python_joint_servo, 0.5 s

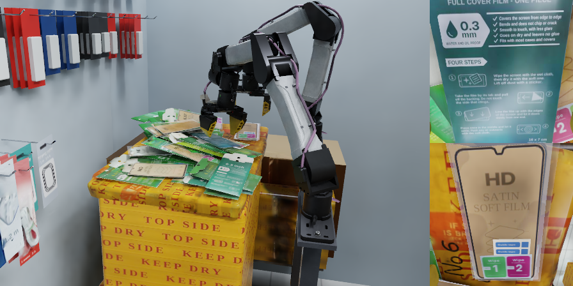R joints -16 83 54 -62 -2 70, 221 -286 75, 0 4 -100, -100 -7 -1, 94. L joints -54 133 116 -74 -10 -13, 289 -114 57, 13 11 -99, -65 -74 -17, 93. Camera 76 1036 513, 18 -90 -39, -98 -20 0
right.servo_j([-0.280, 1.440, 0.951, -1.090, -0.039, 1.221])
right.gripper.move(0.094)
left.servo_j([-0.940, 2.325, 2.032, -1.290, -0.175, -0.219])
left.gripper.move(0.093)

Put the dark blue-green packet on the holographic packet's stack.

right.servo_j([-0.282, 1.442, 0.955, -1.094, -0.040, 1.217])
left.servo_j([-0.941, 2.337, 2.023, -1.281, -0.179, -0.231])
left.gripper.move(0.094)
